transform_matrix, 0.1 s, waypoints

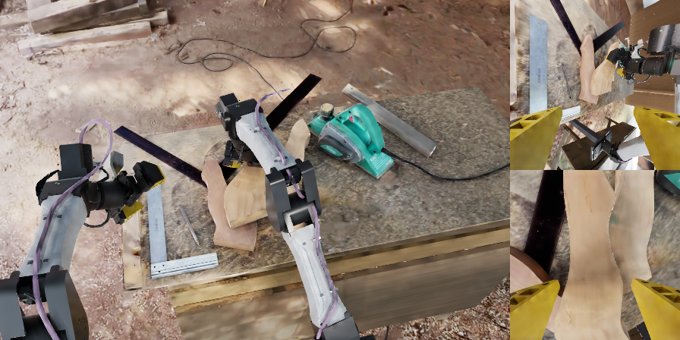R 504 -162 91, 18 -25 -95, -43 -89 15, 94. L 377 107 211, 39 -68 -61, 6 -65 76, 94. Camera -249 -9 1003, 62 -12 -77, -20 -98 0
right matrix: 0.884 -0.429 0.184 0.504 -0.381 -0.891 -0.248 -0.162 0.271 0.149 -0.951 0.091; gripper: 0.094
left matrix: 0.916 0.065 0.395 0.377 0.340 -0.646 -0.683 0.107 0.211 0.760 -0.614 0.211; gripper: 0.094

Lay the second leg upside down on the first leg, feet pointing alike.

right matrix: 0.864 -0.455 0.215 0.510 -0.401 -0.881 -0.252 -0.166 0.304 0.132 -0.943 0.080
left matrix: 0.916 0.060 0.396 0.377 0.339 -0.642 -0.687 0.107 0.213 0.764 -0.609 0.211
